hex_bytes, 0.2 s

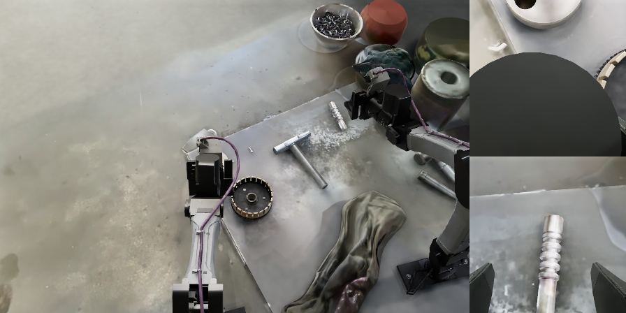R 379 1052 836, -37 32 87, 92 1 39, 59. L -66 1060 556, -1 62 78, 100 -1 2, 68. Camera 1219, 0 86 51, 100 0 0

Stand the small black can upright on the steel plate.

8017FA80280F8007FB4DB7DA9747CD74080D894AF2
